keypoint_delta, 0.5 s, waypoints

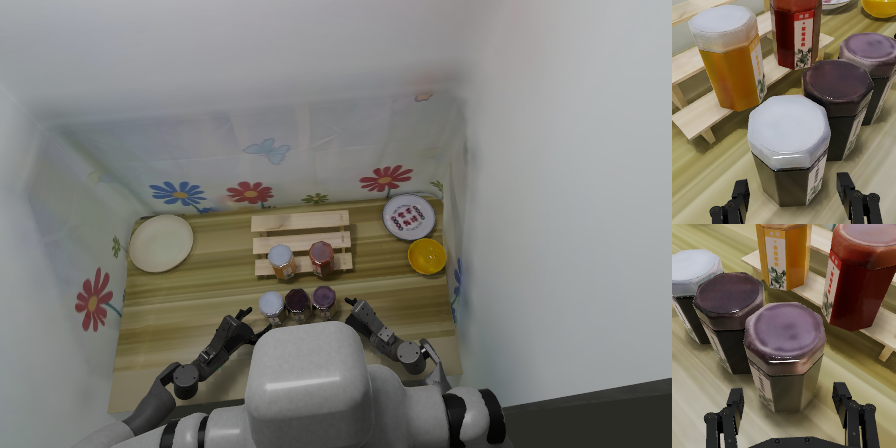R -14 1170 312, -70 42 58, 64 0 77, 72. L -245 1173 292, 57 42 71, 78 0 -62, 71. Camera 1267, -2 89 45, 100 2 0

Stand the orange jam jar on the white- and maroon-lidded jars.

R500500500497500497503500503 L493466506509500484510500499
